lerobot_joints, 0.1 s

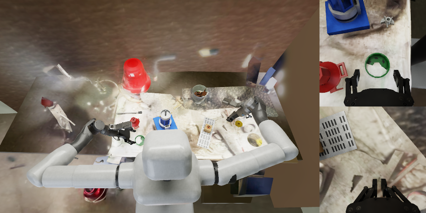R joints 104 73 -127 -74 41 26 55, 423 -474 33, 16 20 -97, 78 -63 0, 9. L joints -88 88 111 -117 -43 7 -52, 289 190 81, 4 -71 -70, -100 -7 0, 72. Camera -124 25 1135, 52 -1 -86, -3 -100 -1
{"right_j1.pos": 103.6, "right_j2.pos": 72.8, "right_j3.pos": -126.6, "right_j4.pos": -74.1, "right_j5.pos": 41.2, "right_j6.pos": 26.2, "right_j7.pos": 55.1, "right_grip.pos": 13, "left_j1.pos": -87.6, "left_j2.pos": 88.2, "left_j3.pos": 111.3, "left_j4.pos": -117.0, "left_j5.pos": -43.4, "left_j6.pos": 6.5, "left_j7.pos": -51.6, "left_grip.pos": 99}

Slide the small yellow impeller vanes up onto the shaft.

{"right_j1.pos": 107.2, "right_j2.pos": 75.9, "right_j3.pos": -126.9, "right_j4.pos": -73.7, "right_j5.pos": 37.4, "right_j6.pos": 25.7, "right_j7.pos": 59.7, "right_grip.pos": 70, "left_j1.pos": -87.6, "left_j2.pos": 88.2, "left_j3.pos": 111.3, "left_j4.pos": -117.0, "left_j5.pos": -43.4, "left_j6.pos": 6.5, "left_j7.pos": -51.6, "left_grip.pos": 100}
